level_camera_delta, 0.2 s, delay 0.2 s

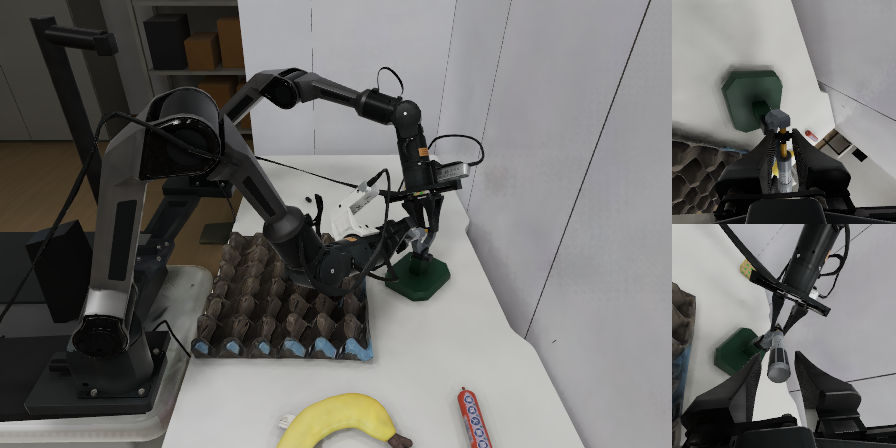R 112 450 618, 64 31 71, 61 -77 -21, 42. L 184 479 703, 19 82 -53, 74 -48 -47, 21. Camera 598, 0 56 83, 100 0 0

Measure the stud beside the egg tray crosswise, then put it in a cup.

R500500500500500500476 L500500500500500500490
